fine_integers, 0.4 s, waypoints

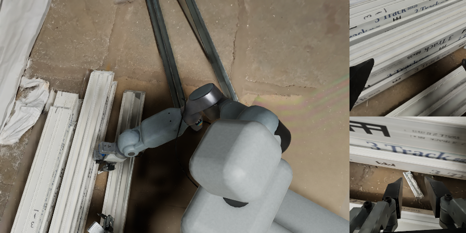R 557 -40 49, 42 28 -87, 56 -83 0, 29. L 422 204 228, 81 -13 -57, -16 -99 0, 101. Camera -6 314 1836, 21 -36 -91, -87 -49 0
55733,-3999,4899,-27740,-8454,-7430,2950,42178,20410,22817,27182,-2155,14123,10140

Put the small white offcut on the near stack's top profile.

55789,-3881,4909,-27719,-8502,-7447,2922,42178,20410,22817,27182,-2155,14123,10140
